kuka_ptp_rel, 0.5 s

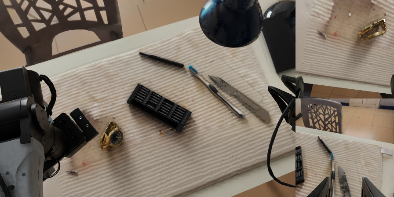R joints -34 51 28 -9 -47 -23, 287 -276 194, 89 28 -36, 30 -95 -2, 37. L joints -5 100 94 -84 7 -25, 315 182 179, -1 -13 -99, 34 -93 12, 98. Camera 159 71 824, 30 -11 -95, -35 -94 0

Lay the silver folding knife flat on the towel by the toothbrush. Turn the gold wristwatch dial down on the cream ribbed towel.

R: PTP_REL {A1 -0.33, A2 0.28, A3 -0.05, A4 0.23, A5 -0.57, A6 -0.36}
R: GRIP(36.5)
L: PTP_REL {A1 0.01, A2 0.03, A3 0.02, A4 -0.10, A5 0.09, A6 -0.08}
